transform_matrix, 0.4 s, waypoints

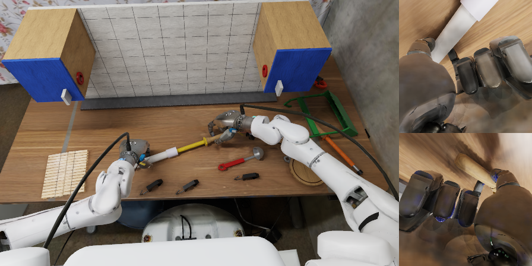R 529 -101 23, -9 25 -96, -95 -32 0, 16, tips -41 -153 237, -40 -177 238, -19 -147 138, 2 -150 134, 22 -156 126. L 444 158 21, -1 1 -100, 95 32 -1, 23, tips -70 152 225, -71 186 226, -35 155 128, -17 158 123, 1 165 116. Camera 19 -17 903, 52 -2 -85, -5 -100 0
right matrix: 0.311 -0.946 -0.090 0.529 -0.912 -0.323 0.251 -0.101 -0.267 0.004 -0.964 0.023; gripper: 0.016; thumb: -0.041 -0.153 0.237; index: -0.040 -0.177 0.238; middle: -0.019 -0.147 0.138; ring: 0.002 -0.150 0.134; little: 0.022 -0.156 0.126
left matrix: -0.318 0.948 -0.011 0.444 0.948 0.318 0.007 0.158 0.010 -0.008 -1.000 0.021; gripper: 0.023; thumb: -0.070 0.152 0.225; index: -0.071 0.186 0.226; middle: -0.035 0.155 0.128; ring: -0.017 0.158 0.123; little: 0.001 0.165 0.116

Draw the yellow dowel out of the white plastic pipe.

right matrix: 0.309 -0.947 -0.084 0.536 -0.913 -0.320 0.252 -0.116 -0.266 -0.001 -0.964 0.025; gripper: 0.000; thumb: -0.041 -0.152 0.237; index: -0.040 -0.176 0.238
left matrix: -0.315 0.949 0.003 0.435 0.949 0.315 0.004 0.189 0.003 0.004 -1.000 0.025; gripper: 0.000
